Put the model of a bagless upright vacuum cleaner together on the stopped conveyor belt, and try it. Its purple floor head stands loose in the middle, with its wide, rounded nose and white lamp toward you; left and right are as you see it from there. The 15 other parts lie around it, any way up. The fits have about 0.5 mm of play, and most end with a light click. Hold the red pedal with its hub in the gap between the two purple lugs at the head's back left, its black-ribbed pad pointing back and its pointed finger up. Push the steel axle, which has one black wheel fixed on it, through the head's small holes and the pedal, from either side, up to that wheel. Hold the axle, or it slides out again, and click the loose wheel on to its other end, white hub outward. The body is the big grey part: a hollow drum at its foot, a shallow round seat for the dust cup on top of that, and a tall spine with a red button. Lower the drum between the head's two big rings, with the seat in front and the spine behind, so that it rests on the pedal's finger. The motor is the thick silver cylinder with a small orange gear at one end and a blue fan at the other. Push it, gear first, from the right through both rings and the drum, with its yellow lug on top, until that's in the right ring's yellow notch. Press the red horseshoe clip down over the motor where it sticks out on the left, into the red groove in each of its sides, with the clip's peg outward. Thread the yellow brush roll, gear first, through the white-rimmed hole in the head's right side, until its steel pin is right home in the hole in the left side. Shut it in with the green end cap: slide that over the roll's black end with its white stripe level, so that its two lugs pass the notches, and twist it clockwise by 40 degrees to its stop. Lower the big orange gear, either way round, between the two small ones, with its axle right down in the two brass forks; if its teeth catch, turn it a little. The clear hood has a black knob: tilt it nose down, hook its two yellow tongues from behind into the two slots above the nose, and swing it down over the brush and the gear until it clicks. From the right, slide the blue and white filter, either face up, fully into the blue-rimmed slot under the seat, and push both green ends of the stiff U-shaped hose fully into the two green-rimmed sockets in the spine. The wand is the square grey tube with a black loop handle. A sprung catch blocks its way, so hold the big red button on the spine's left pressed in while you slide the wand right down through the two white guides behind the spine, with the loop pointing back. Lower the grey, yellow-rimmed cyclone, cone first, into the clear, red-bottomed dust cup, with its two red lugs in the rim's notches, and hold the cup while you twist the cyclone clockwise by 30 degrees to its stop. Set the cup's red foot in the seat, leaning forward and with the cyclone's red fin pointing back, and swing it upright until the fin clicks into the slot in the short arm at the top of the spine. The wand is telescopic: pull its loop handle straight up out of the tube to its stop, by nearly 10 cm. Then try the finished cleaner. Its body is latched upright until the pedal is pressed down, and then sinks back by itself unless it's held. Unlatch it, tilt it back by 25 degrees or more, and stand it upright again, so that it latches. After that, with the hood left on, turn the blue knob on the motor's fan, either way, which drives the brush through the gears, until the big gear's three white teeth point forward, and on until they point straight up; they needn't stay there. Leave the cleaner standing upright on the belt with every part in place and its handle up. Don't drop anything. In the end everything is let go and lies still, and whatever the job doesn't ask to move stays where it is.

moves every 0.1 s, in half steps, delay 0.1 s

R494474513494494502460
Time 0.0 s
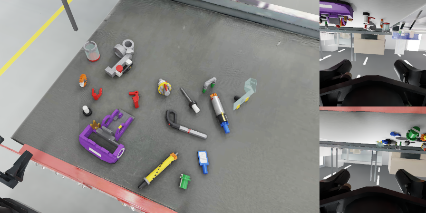C560 R536659257548517586412507548086 L401650307544507590410505544086

R487448527489486504460
R482412554482478505468
R479382574484474502487
R478380594484472502500
R478390605484470502500
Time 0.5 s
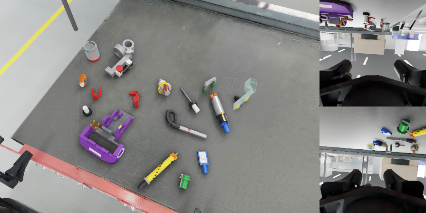C560 R532648267534531589406508533040 L401650307544507590410505544086

R478414600485474501500
R477430592489476500500
R478438583492478501500
R485450555497486499500
R483454556500486500500
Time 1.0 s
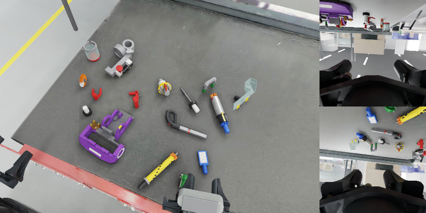C560 R528637285519543588402509517040 L401650307544507590410505544086

R478456566498486501500
R475454580497482499500
R470454584497482499500
R467458583497480499500
R465464582498482501500
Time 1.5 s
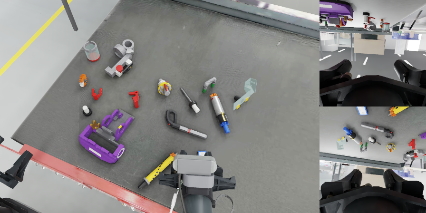C560 R523637301509551585401509505040 L401650307544507590410505544086

R461464579500482500500
R459466578501482502500
R458466576501482502500
R455468573501482502500
R452470570503480501500
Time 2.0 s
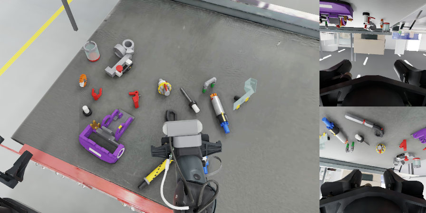C560 R516639318498558582401507493040 L401650307544507590410505544086

R451470568503482501500
R448472565503482501500
R445472564503482501500
R445472559505482502500
R444474555505482502500
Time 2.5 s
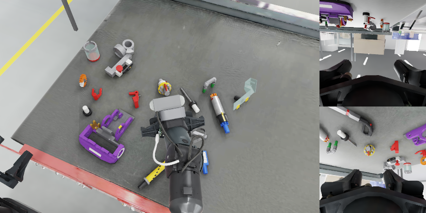C560 R507645331489563577402506482040 L401650307544507590410505544086

R441472552505482502500
R442470550506482504500
R439470547508482503500
R438470545508482503500
R438466541508482503500
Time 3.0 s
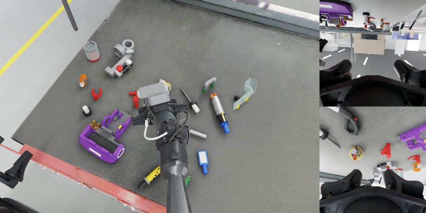C560 R497655344481567572404504471040 L401650307544507590410505544086

R438466539508482505500
R437466537508482505500
R441458531508484505500
R448456522510486505500
R457450516511488507500
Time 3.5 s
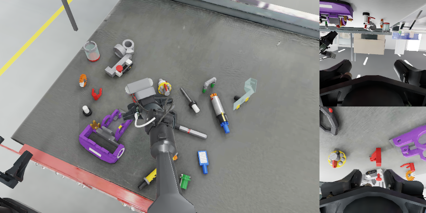C560 R485668353474571565408502461040 L401650307544507590410505544086

R464444512513490506500
R474438510515492507500
R481430507517494506500
R488426507517496506500
R489424504517498506500
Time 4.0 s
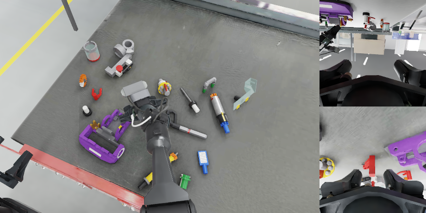C560 R482675354471572563410501457040 L401650307544507590410505544086

R489422500515498507500
R490424497515498505500
R490426497515496505500
R489430498515496505500
R489430500515496505500
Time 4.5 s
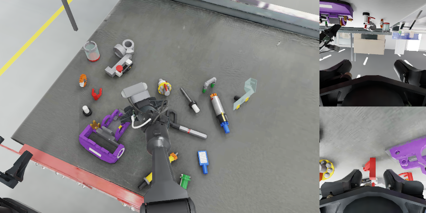C560 R482677355471571564410501457040 L401650307544507590410505544086

R489424500515498505500
R489416498515498507500
R489412498514498508500
R489412498513496506500
R489410498513496506500
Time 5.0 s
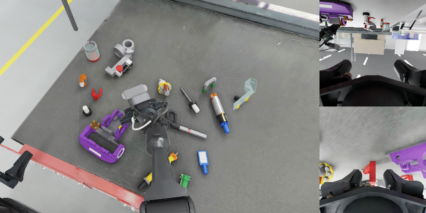C560 R482679355471571564409501458040 L401650307544507590410505544086

R491414499513496506500
R492426501513498506500
R496450501510498503500
R498476501
R500492500
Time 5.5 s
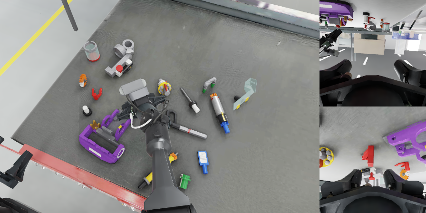C560 R480668355468566568410502456040 L401650307544507590410505544086

hold
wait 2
R501514504497502499500
R503530507
R504544511493502498500
R507558512490502497500
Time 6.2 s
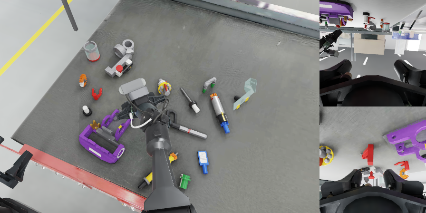C560 R480670355468567567410501456040 L401650307544507590410505544086

R504558516492504497500
R503554514492502497500
R502540512
R501530515
R499524515
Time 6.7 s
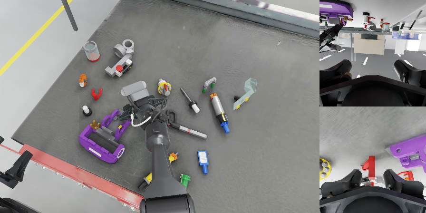C560 R480678357469570564410500457040 L401650307544507590410505544086

R497522516
R496524512
R496524512
R496522512
R498520511
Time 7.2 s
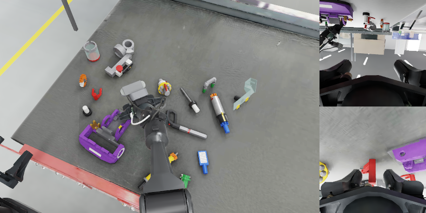C560 R479681360469570564410500456040 L401650307544507590410505544086

R501514508
R502510506
R501508504
R501506504
R501506504
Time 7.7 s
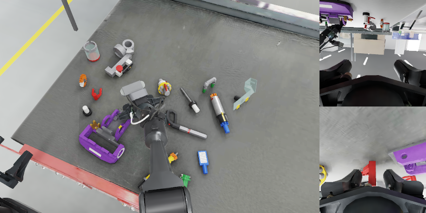C560 R479682360469570564410500456040 L401650307544507590410505544086

R501506504
R503504501
hold
hold
R500500500500500500460
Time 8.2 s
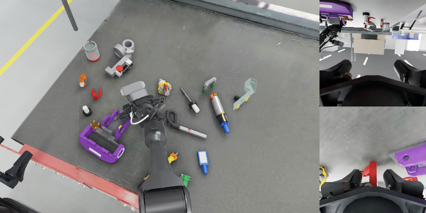C560 R479683361470570564410501457040 L401650307544507590410505544086

R500500500500500500460
R500500500500500500476
R500502500500500500487
R500500500500500500487
R500500500500500500487
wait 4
R500486500 L500500500500500500493
R499470498 L500500500500500500493
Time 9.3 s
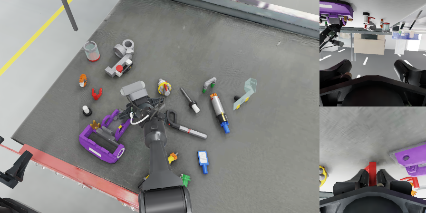C560 R479683361470570564410501457014 L401650307544507590410505544083

R510446498504504500490
R518426497506506500490
R535412497514512497490
R550412496518514495490
R554428497518516495490
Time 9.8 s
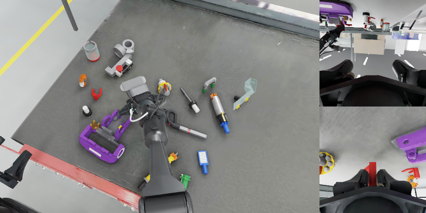C560 R482672361474568569408504461014 L401650307544507590410505544080

R564438495519518493490
R570440493521520492490
R569440491521520494490
R572434488525520493490
R573432485527518492490
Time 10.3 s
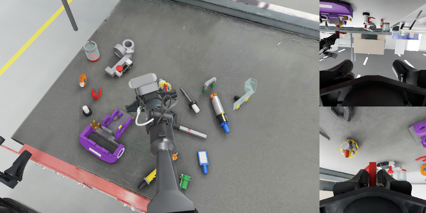C560 R493662359484561577405511472014 L401650307544507590410505544080

R573432483529518491490
R572432477531516492490
R570432471533516492490
R568434470533514492490
R562438459536510493490
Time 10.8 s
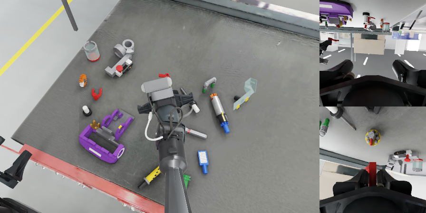C560 R506650353495548588403519485014 L401650307544507590410505544080

R556444449536508495490
R546450446535504495490
R526468439533494498490
R510482430532488501490
R498494432527484503490
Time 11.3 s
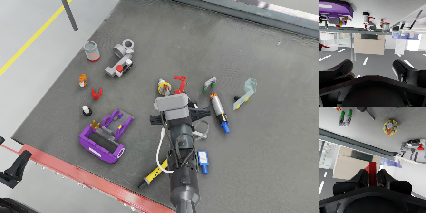C560 R516641340500528596403524493014 L401650307544507590410505544080

R480510435519480506490
R470522437514478510490
R463534437509476514490
R459542438504474516490
R456546440501474519490
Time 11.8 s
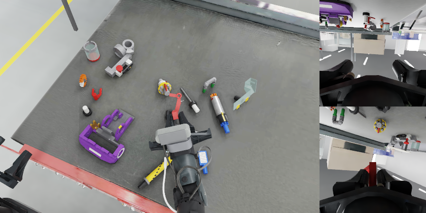C560 R512644326488520597403521484014 L401650307544507590410505544080

R454550440499476520490
R454552440495476521490
R454554440491478523490
R455554442490478523490
R455554442487480527490
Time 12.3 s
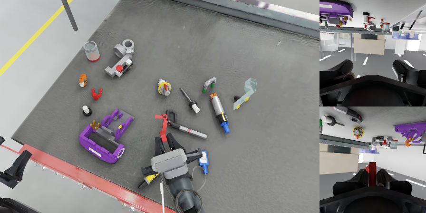C560 R503652313471520594406510469014 L401650307544507590410505544080

R458554445487480527490
R471542462489486521490
R484528480492492514490
R493520494495498510490
R497516499495500508490
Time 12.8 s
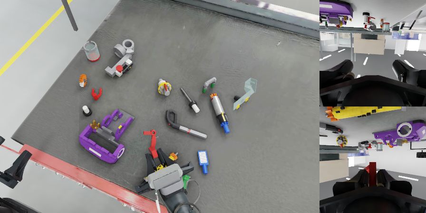C560 R497657304460522589409499459014 L401650307544507590410505544080

R500516500495500508490
R500516500495500508490
R501518502495500508490
R499518503496500506490
R498514501496500506490
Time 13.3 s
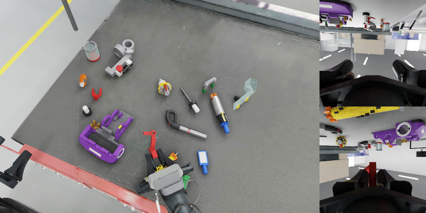C560 R497658304459521589409497459014 L401650307544507590410505544080

R500508500 L503488503505502509500
L507478506511504517500
L512466510516506526500
L515450511521506528500
L514440510523506526500
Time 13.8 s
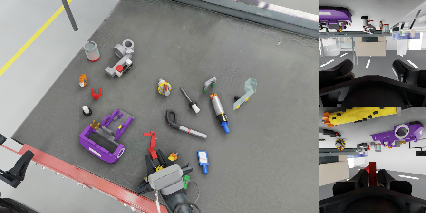C560 R497659304459522588409495459014 L402651308544510589411496545080

L511442507521506516500
L511446507519504512500
L513448506516504509500
L513446506516506509500
L513446506517506511500
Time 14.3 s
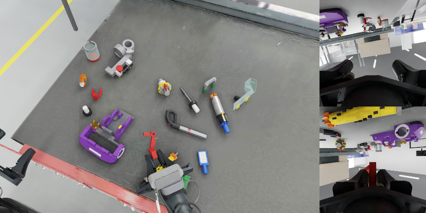C560 R497659304459522589409495459014 L403648310546510588414480547080

L513446506519506510500
L513446506519506510500
L510452503515504505500
L507456502511502500500
L504460500509502496500
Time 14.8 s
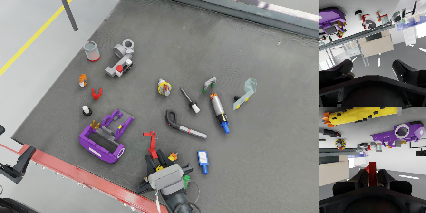C560 R497659304459522589409495459014 L405645311548509587417471548080

L504462500507502497500
L504464500507502497500
L504464500507502497500
L503472501507500497500
L501484502
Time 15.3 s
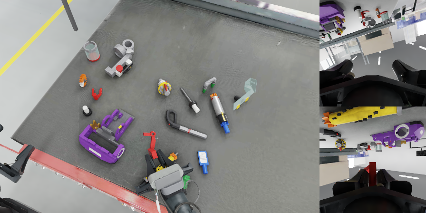C560 R497659304459522589409495459014 L405641311548507587417470548080

L500492500
L500496500
hold
L511484507509504512500
L524470512516508526500
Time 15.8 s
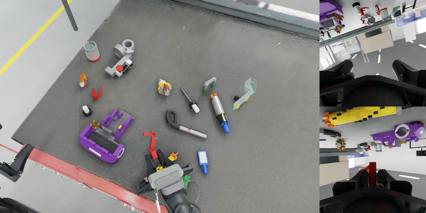C560 R497659304459522589409495459014 L406640311549505587418469548080

L534462515524512534500
L540460515527514537500
L544464513527516537500
L546466515526516535500
L548468514526516535500
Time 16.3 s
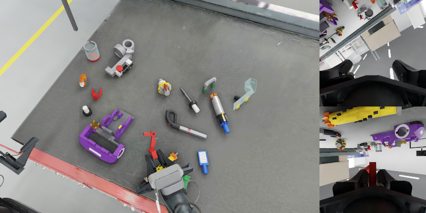C560 R497659304459522589409495459014 L414632315556504583434441547080

L550470513528518534500
L551472511527518532500
L554474507527518531500
L556478507527520531500
L556480507528520528500
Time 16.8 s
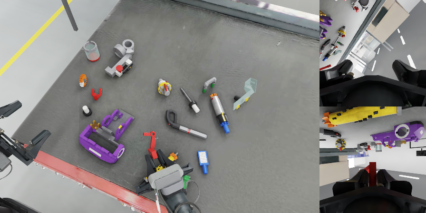C560 R497659304459522589409495459014 L424627318565504576456420542080

L558482506528520528500
L559484503528522528500
L558488501527522526500
L560492501526522524500
L559494499528522524500
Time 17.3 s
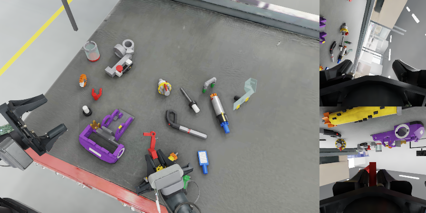C560 R497659304459522589409495459014 L437626320576507565483406530080

L559494497527522522500
L560498494527524522500
L559500493527524520500
L558504491527524520500
L556504489526524518500
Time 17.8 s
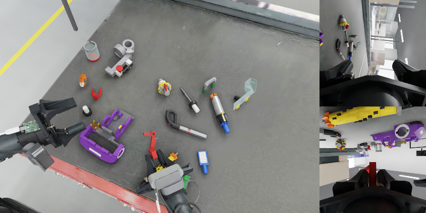C560 R497659304459522589409495459014 L454629320587512548509401509080

L554506486528526517500
L554508484527526515500
L553510482527526513500
L553512482527526513500
L549514482526526512500
